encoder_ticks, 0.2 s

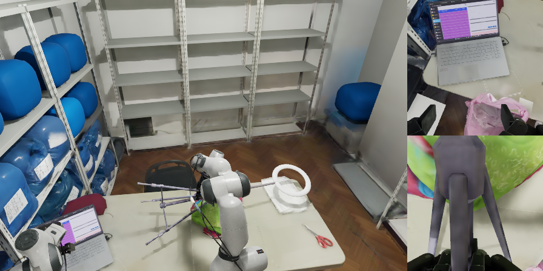R joints -4 24 -11 -104 33 114 66, 604 -369 191, -4 44 -90, -99 13 10, 20. L joints 9 -64 4 -164 -1 127 11, 343 383 395, 46 1 -89, 1 -100 -1, 89. Camera -523 52 1411, 78 -33 -52, -40 -92 -2
1998,2318,1925,860,2418,3350,2800,20,2151,1322,2095,184,2034,3492,2177,89

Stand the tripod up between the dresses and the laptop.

2010,2301,1923,875,2393,3332,2820,0,2151,1322,2095,184,2034,3492,2177,89
